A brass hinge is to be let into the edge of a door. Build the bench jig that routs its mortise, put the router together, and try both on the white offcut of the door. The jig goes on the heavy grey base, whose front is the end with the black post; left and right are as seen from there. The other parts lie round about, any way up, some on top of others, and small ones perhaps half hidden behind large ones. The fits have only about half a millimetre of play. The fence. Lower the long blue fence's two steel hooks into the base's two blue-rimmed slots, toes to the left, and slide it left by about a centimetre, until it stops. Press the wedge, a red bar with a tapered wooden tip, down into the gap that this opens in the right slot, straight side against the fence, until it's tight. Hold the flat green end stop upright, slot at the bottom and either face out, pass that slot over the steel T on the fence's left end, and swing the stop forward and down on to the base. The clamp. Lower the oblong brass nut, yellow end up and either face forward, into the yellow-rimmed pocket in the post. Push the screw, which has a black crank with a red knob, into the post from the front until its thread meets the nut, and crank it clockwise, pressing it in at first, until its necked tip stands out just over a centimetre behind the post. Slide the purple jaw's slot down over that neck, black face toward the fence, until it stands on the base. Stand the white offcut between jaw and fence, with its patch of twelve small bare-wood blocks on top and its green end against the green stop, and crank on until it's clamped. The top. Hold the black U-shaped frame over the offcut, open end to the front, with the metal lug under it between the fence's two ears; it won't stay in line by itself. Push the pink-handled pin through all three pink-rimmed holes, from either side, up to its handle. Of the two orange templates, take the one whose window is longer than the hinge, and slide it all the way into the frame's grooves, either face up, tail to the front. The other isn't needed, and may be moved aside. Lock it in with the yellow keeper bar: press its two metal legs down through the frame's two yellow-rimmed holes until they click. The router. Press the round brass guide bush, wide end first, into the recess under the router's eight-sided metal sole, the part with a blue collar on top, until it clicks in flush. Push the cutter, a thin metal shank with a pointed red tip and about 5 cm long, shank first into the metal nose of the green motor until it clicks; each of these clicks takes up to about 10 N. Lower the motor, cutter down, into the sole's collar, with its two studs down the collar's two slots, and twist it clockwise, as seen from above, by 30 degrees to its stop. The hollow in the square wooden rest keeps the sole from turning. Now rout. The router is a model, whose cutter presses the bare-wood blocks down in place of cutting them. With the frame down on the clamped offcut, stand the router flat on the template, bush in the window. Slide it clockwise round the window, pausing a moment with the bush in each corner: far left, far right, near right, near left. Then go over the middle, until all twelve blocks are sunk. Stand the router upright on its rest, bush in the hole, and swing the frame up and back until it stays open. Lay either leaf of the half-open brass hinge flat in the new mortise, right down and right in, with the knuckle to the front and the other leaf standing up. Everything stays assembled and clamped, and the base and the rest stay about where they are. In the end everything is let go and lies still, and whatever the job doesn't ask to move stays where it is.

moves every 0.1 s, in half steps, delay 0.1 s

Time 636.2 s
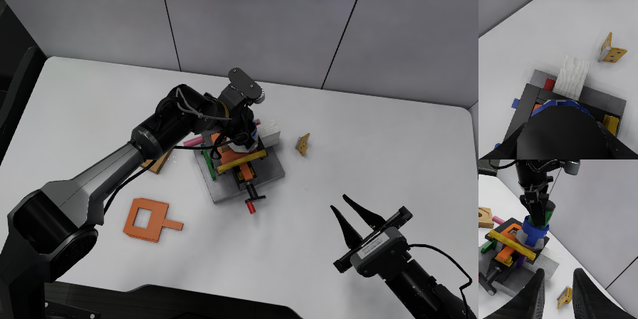C568 R541653294448519583573460555019 L500677343537586535566502425044

L480500499500500502490
L475500498
L471500495
L469500495
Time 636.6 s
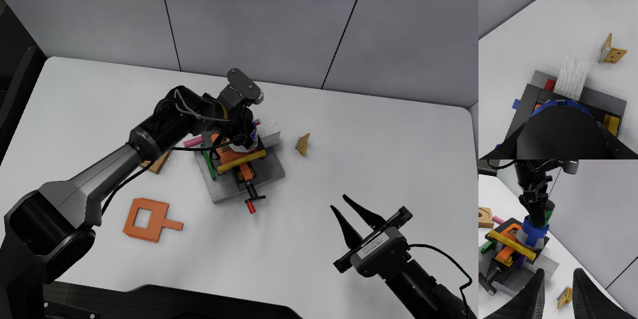C568 R541653294448519583573460555019 L499677343538585536566502425044

L466500493
L466500493
L468500493
L468500493
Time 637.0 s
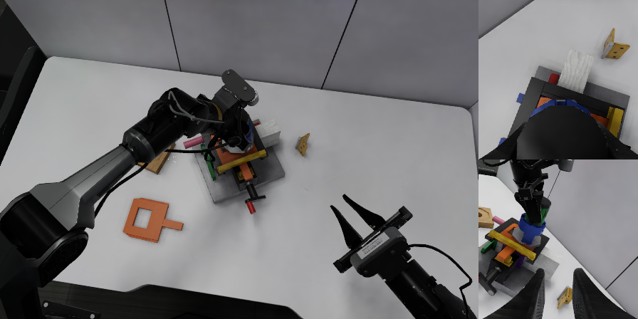C568 R541653294448519583573460555019 L497677342538585536566503425044

L470500491
L470500491
L470500491
L470500491
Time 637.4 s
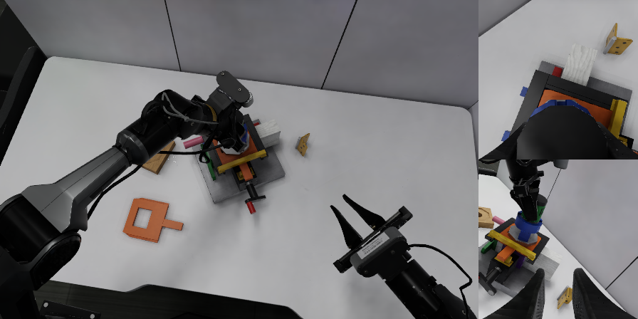C568 R541653294448519583573460555019 L494677342538585536566503425044

L470500491
L474500492
L481500493498498498490
L485498494
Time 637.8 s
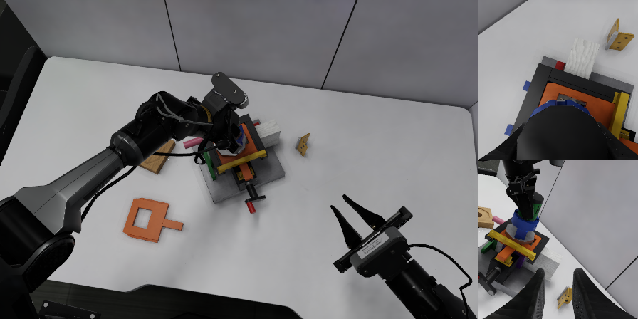C568 R541653294448519583573460555019 L492677341538585536566503425044

L485500496
L485500496
L487500496
L489500496
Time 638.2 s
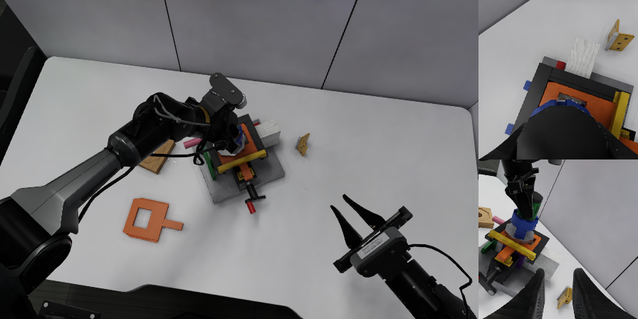C568 R541653294448519583573460555019 L492677341538585537567502425044

L491500497
L493500497
L495500497
hold
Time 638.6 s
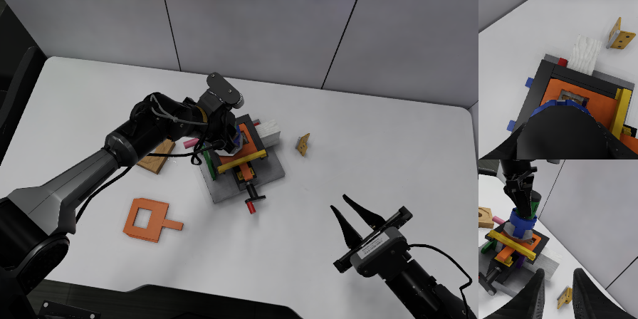C568 R541653294448519583573460555019 L491677341538585536567502426044

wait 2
L494502501498502502490
L488502504497502505490
L489502506
L499500506
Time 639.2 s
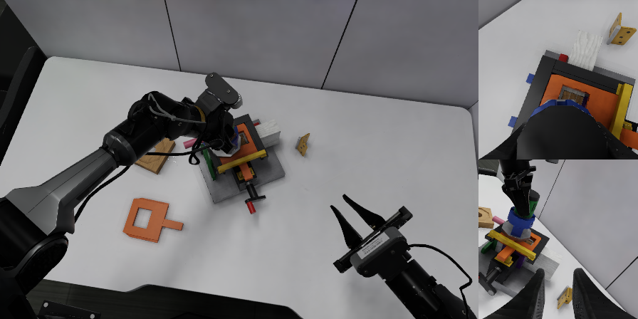C568 R541653294448519583573460555019 L489677340537586535566502425044

L512500508500500498490
L520500509
L522500509
L524498510
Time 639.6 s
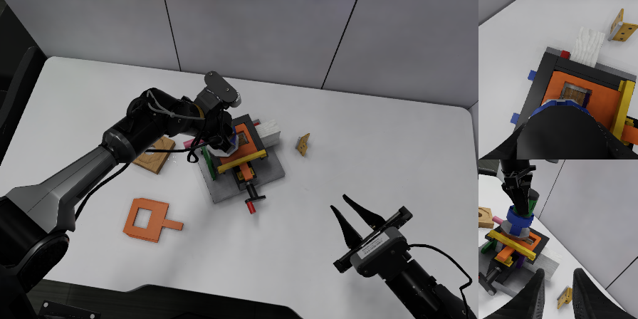C568 R541653294448519583573460555019 L489677341536587534566501425044

L526500512503500495490
L528500511
L530498511
L534498510
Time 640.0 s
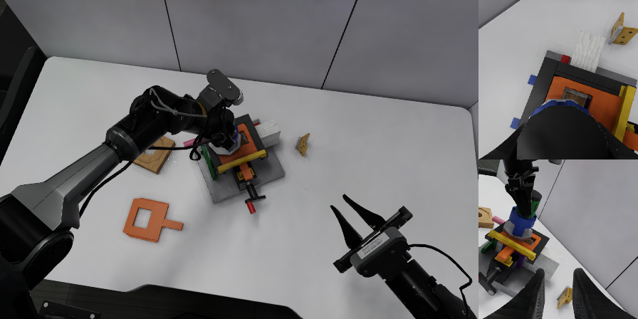C568 R541653294448519583573460555019 L490677342537587534566501425044

L532500511
L532498509
L532500509
L530500509
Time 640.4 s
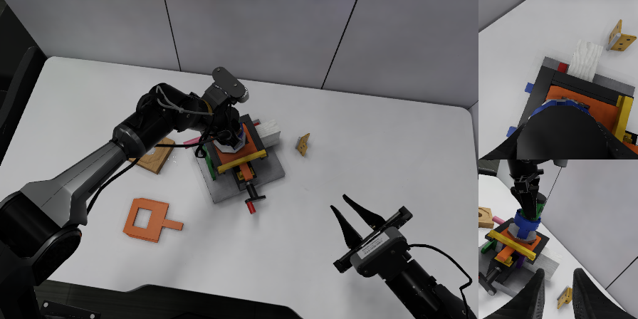C568 R541653294448519583573460555019 L493677343537586534566501425044

L532498509
L532498509
L532498509
L526500508
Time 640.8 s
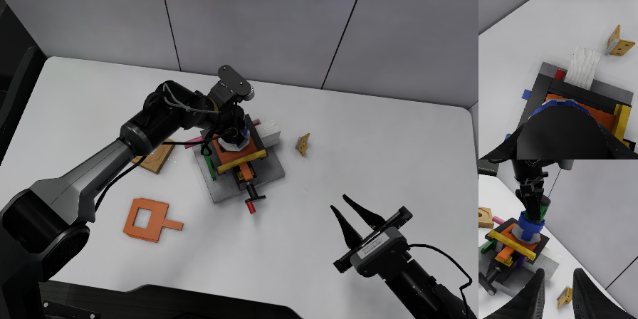C568 R541653294448519583573460555019 L495677344537587534566501425044

L519500505502502502490
L517500503
L515500504
L515500504
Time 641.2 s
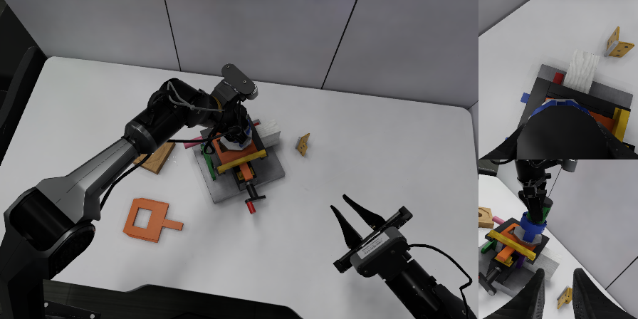C568 R541653294448519583573460555019 L496677345536587533566501425044

L515500504
L512500502
L508502501
L506502501
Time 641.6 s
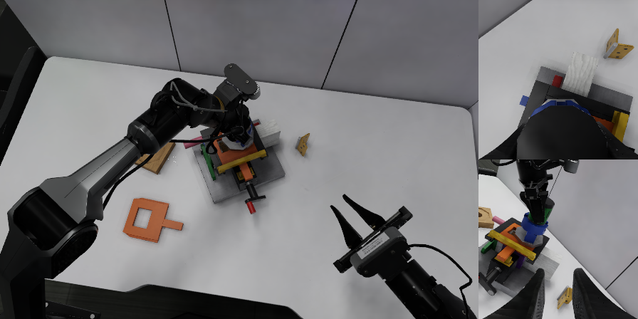C568 R541653294448519583573460555019 L497677345536587534566502425044

L504500501
L504500501
hold
hold
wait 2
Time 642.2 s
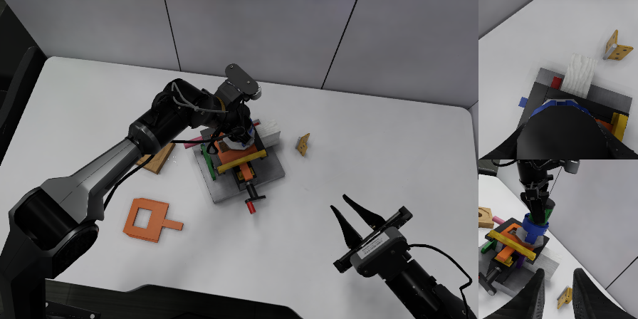C568 R541653294448519583573460555019 L498677345537587534566502425044

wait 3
L498498500
L498496500
L498492500
L498490500
L498486500
L496482501
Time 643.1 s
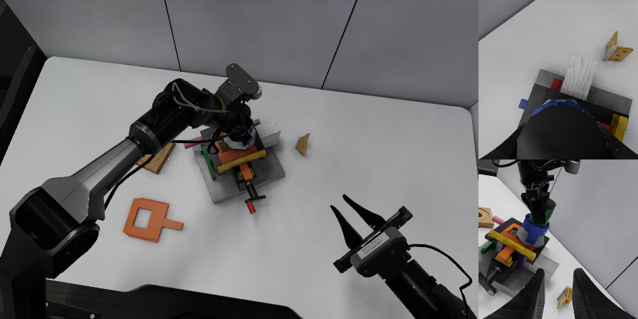C568 R541653294448519583573460555019 L498677345537586534566502425044

L496476499
L496472499
L496458499
L496444501
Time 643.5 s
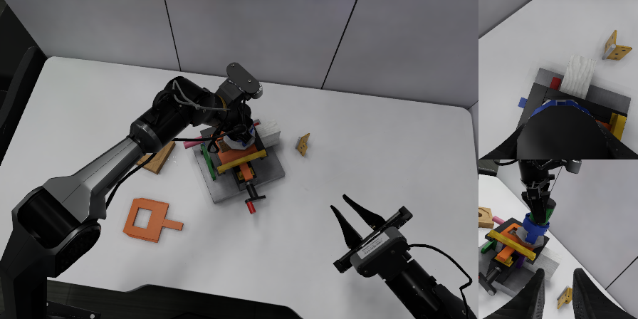C568 R541653294448519583573460555019 L498676345536587533566502425044

L488438502504498497490
L481436505
L451454512507494503490
L426460521511492504490
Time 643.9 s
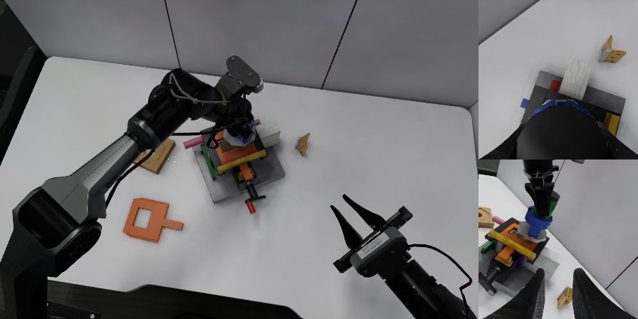C568 R541653294448519583573460555019 L498671345536587533566501425044

L406468530513490506490
L398476531513490506490
L399480527515490506490
L402480523515492506490
